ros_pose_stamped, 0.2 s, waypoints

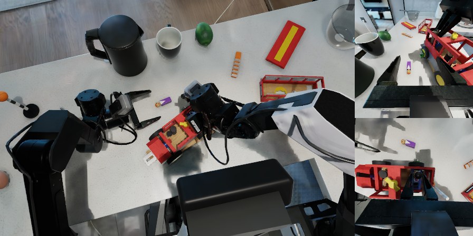R 363 -40 126, 45 25 -86, 48 -88 -1, 17. L 413 83 118, 21 -96 -18, -98 -21 -1, 85. Camera 169 52 816, 26 -5 -96, -18 -98 0
right_pose: {position: {x: 0.3630, y: -0.0396, z: 0.1265}, orientation: {x: -0.935, y: -0.236, z: -0.256, w: 0.069}}
right_gripper: {position: 0.0166}
left_pose: {position: {x: 0.4132, y: 0.0834, z: 0.1181}, orientation: {x: 0.597, y: -0.483, z: 0.500, w: 0.400}}
left_gripper: {position: 0.0847}

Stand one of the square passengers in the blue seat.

right_pose: {position: {x: 0.3630, y: -0.0396, z: 0.1262}, orientation: {x: -0.935, y: -0.236, z: -0.256, w: 0.069}}
right_gripper: {position: 0.0000}
left_pose: {position: {x: 0.4132, y: 0.0834, z: 0.1181}, orientation: {x: 0.596, y: -0.483, z: 0.501, w: 0.400}}
left_gripper: {position: 0.0838}
